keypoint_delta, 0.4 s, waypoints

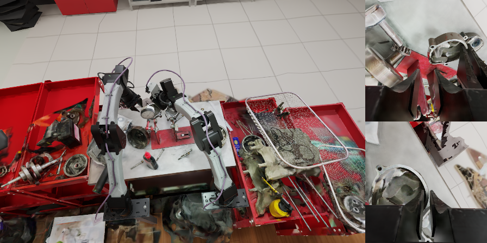R -169 880 639, -70 59 41, 45 -8 89, 9. L -251 821 576, 10 98 20, 66 -21 72, 23. Camera 974, -2 86 51, 100 3 0

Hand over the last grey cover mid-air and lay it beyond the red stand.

R483510507492486500481487484 L508518503497506489492502480
